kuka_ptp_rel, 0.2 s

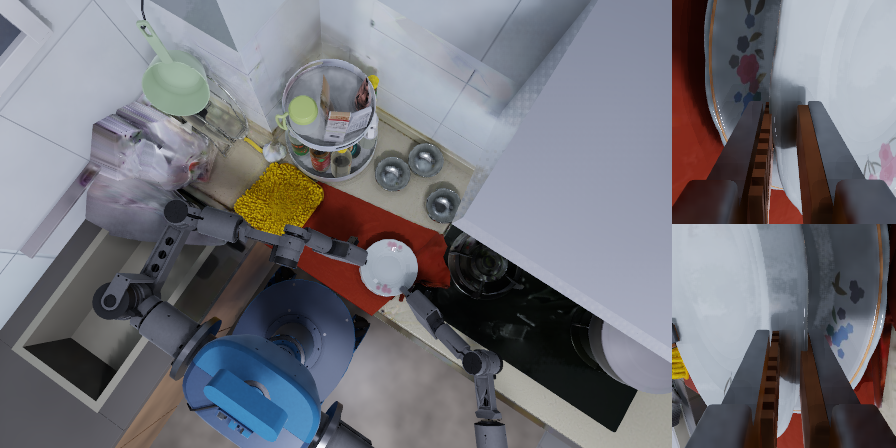R joints -12 26 -98 124 45 32, 409 -197 59, 23 73 -64, -20 -61 -76, 6. L joints -1 82 -81 -93 49 -87, 415 -41 59, 17 -64 -75, 20 -72 66, 7. Camera 306 -20 1308, 13 8 -99, 55 -83 0

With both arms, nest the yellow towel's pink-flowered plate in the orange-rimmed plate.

R: PTP_REL {A1 -0.70, A2 -0.10, A3 0.07, A4 0.56, A5 -0.31, A6 -1.05}
R: GRIP(0.0)
L: PTP_REL {A1 1.06, A2 -0.29, A3 -0.69, A4 1.74, A5 -0.83, A6 -0.30}
L: GRIP(0.0)
